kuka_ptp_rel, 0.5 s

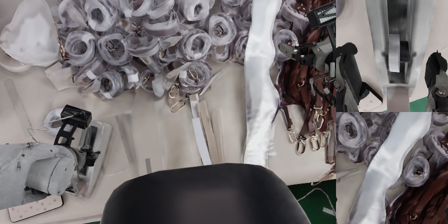R joints -85 -36 109 -124 -29 4 68, 459 -349 289, 78 21 -59, 27 -96 2, 120. L joints 136 50 -106 -134 -38 29 -7, 282 222 97, 22 -10 -97, -41 -91 0, 68. Camera 184 2 1007, 19 -3 -98, -14 -99 0

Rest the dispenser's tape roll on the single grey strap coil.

L: PTP_REL {A1 0.67, A2 -0.16, A3 -0.27, A4 -0.38, A5 -0.48, A6 1.33, A7 0.91}
L: GRIP(8.3)
